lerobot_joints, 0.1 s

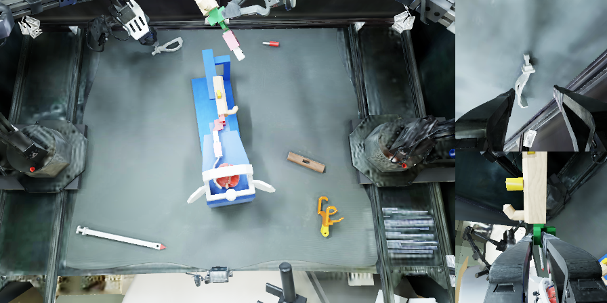R joints -40 -11 9 66 51 -16, 150 -28 397, -15 94 -31, 58 -17 -80, 8. L joints 57 18 12 -11 52 -149, 349 193 60, 3 -21 -98, 86 50 -8, 44. Camera -198 -18 812, 25 -1 -97, -2 -100 1
{"right_j1.pos": -40.1, "right_j2.pos": -10.7, "right_j3.pos": 9.1, "right_j4.pos": 66.4, "right_j5.pos": 50.6, "right_j6.pos": -16.3, "right_grip.pos": 13, "left_j1.pos": 56.8, "left_j2.pos": 17.8, "left_j3.pos": 12.0, "left_j4.pos": -10.6, "left_j5.pos": 52.2, "left_j6.pos": -149.0, "left_grip.pos": 73}

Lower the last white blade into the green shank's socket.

{"right_j1.pos": -40.1, "right_j2.pos": -10.7, "right_j3.pos": 9.1, "right_j4.pos": 66.4, "right_j5.pos": 50.6, "right_j6.pos": -16.3, "right_grip.pos": 0, "left_j1.pos": 57.0, "left_j2.pos": 17.7, "left_j3.pos": 12.3, "left_j4.pos": -10.6, "left_j5.pos": 52.6, "left_j6.pos": -149.5, "left_grip.pos": 74}
